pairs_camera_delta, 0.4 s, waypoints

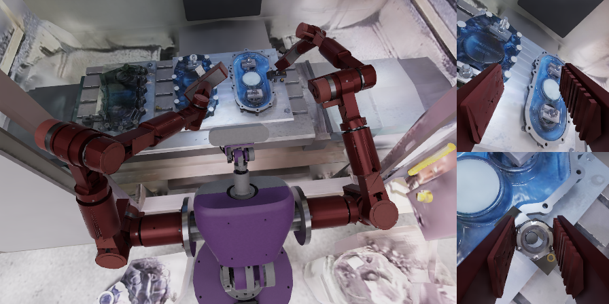R 250 -438 1267, -34 1 94, 67 -70 24, 26. L -76 -309 1019, 2 -53 85, 80 -50 -33, 41. Camera 1099, -2 -45 -89

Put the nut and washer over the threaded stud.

R: position x=-2 y=+4 z=+9 rotation rx=+0.0 ry=-0.5 rz=-1.7 grip=-26 | L: position x=+0 y=+0 z=+0 rotation rx=-0.1 ry=+0.0 rz=-0.1 grip=-1
